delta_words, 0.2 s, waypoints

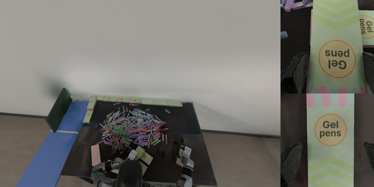R 392 1079 307, 24 87 43, 88 0 -48, 81. L -5 1067 297, 42 73 53, 81 -4 -58, 63. Camera 1113, 2 73 69, 100 -3 0

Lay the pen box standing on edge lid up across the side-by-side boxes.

R left 1 down 15 tipaway 0 close 3 L left 3 down 4 away 2 tipleft 1 open 12
